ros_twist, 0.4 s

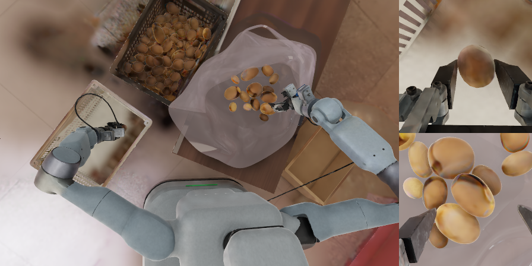R 451 -323 373, 28 17 -95, 57 -82 3, 89. L 328 395 53, 15 -40 -90, -99 -4 -15, 39. Camera 308 200 1468, -1 -15 -99, -2 -99 15

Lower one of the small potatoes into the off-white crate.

right_twist: {linear: {x: -0.004, y: 0.000, z: -0.004}, angular: {x: -0.01, y: 0.01, z: 0.02}}
right_gripper: {position: 0.088}
left_twist: {linear: {x: -0.001, y: 0.000, z: -0.031}, angular: {x: 0.00, y: 0.00, z: 0.00}}
left_gripper: {position: 0.000}
